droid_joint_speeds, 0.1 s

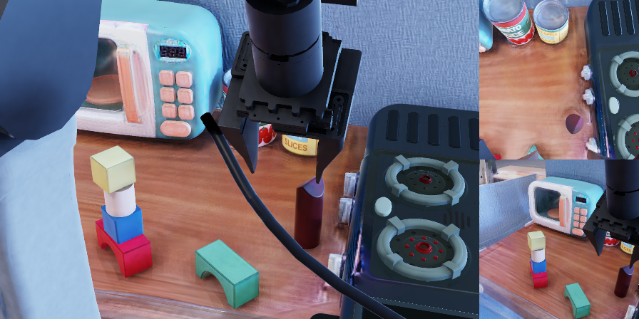R joints -18 88 70 -47 -7 -14, 316 -90 111, 45 -1 -89, -3 -100 0, 59. Camera -250 -185 499, 81 20 -55, 24 -97 0

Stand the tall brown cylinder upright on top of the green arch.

[0.00, 0.02, 0.03, -0.02, -0.03, 0.00, 0.20]
